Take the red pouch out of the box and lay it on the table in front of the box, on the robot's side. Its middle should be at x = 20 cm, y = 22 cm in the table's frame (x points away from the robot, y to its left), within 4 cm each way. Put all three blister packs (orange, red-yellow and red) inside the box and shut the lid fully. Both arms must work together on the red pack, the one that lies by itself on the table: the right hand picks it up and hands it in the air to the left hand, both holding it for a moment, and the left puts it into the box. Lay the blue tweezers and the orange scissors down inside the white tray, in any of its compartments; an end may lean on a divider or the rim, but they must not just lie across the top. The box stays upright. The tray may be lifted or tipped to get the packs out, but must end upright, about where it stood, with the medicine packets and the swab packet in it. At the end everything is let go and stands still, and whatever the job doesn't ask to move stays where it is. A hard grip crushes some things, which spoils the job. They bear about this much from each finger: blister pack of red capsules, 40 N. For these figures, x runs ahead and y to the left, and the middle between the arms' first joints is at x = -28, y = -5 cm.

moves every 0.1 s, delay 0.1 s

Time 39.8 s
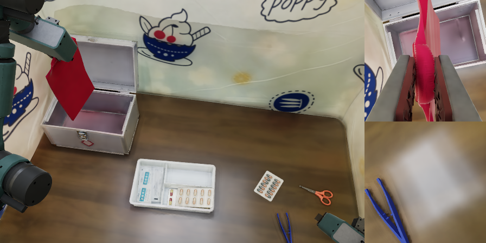C554 R595709314501583556578534448086e581702224 L427635390500591542592516464009e422628315

L486500467501498505492e523517488
L485506463499497503492e523516487
L486510460497495501492e522515487
L488514459496495499492e520514487
L490516460495495498492e518513487
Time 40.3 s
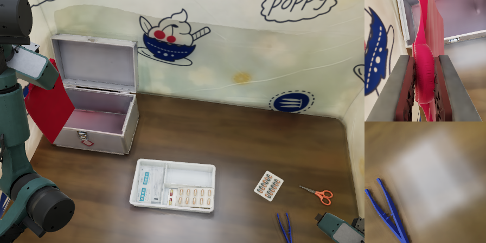C554 R595709314501583556578534448086e581702224 L418637372492591541592522469009e433636309

L493517463495495498492e515511488
L495515469495496498492e512509490
L497512476496497498492e509506492
L499507486498498498492e506503495
L500503494e502501498
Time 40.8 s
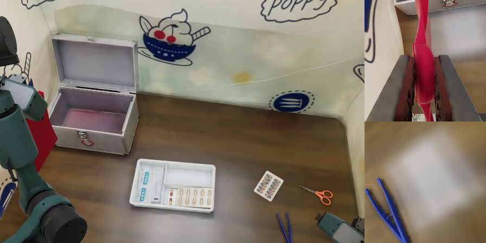C554 R595709314501583556578534448086e581702224 L415644356492594533595517474009e440640303

hold
hold
hold
hold
hold
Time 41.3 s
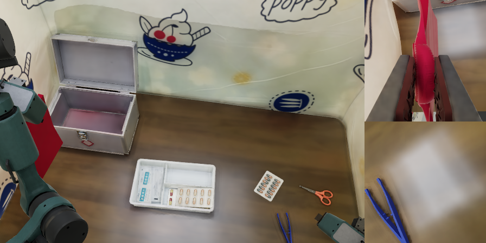C554 R595709314501583556578534448086e581702224 L415645355493594532595516474009e440641303

hold
hold
L501504502e499503500
L503514505500499499492e497513497
L506528509501499497492e495525493
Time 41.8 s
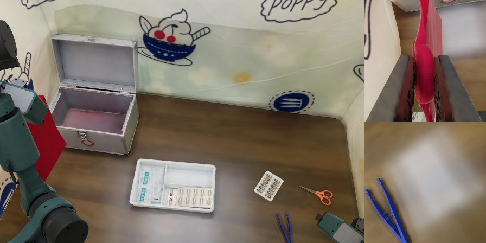C554 R595709314501583556578534448086e581702224 L415645355493594532595516474009e440641303

L511541510502499496492e493537488
L517552508502499495492e491545482
L524559504500500493492e490548476
L531562497499501491492e490548472
L536561489498501490492e490545467
